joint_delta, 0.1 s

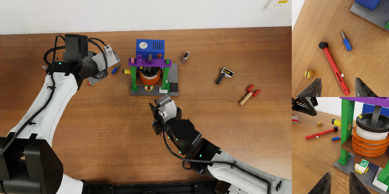R joints 46 71 23 32 16 4, 287 -10 174, 83 49 -28, 51 -86 0, 21. L joints -6 101 79 -33 7 56, 452 186 162, 55 -18 -81, -77 -49 -41, 41. Camera 70 30 787, 37 -2 -93, -3 -100 1

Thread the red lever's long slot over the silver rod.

R500500500500500500499 L531558545493530395501
